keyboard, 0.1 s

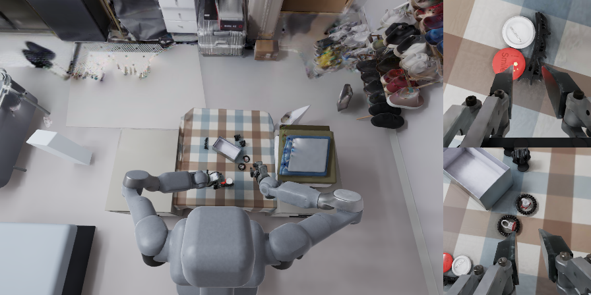R 218 1345 359, -13 82 55, 97 0 23, 25. L 22 1469 283, 45 89 12, 27 0 -96, 30. Camera 1528, 1 94 34, 100 -1 0

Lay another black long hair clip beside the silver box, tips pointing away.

R> x1 L> d2 f2 s3 e2
